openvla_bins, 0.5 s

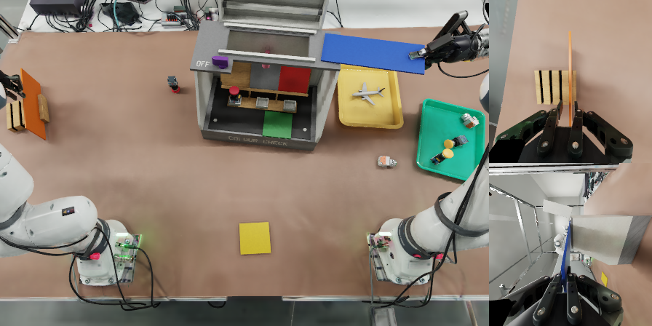R 509 -318 820, -98 19 -4, 3 34 94, 5. L -889 -263 1067, 1 34 94, 94 -32 11, 26. Camera 1042, -1 -35 -94

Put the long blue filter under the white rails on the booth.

126 130 133 128 128 128 0 128 128 128 128 128 128 78
